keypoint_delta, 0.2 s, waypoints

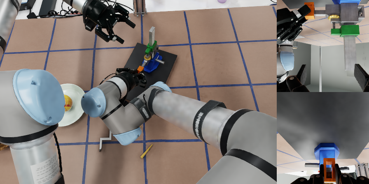R -33 695 405, 39 62 68, -87 2 49, 21. L -65 559 488, 80 39 -45, 49 0 87, 80. Camera 808, -5 91 41, 100 5 0

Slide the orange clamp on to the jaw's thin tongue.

R501500502482500509518500490 L500501501499498493501498502
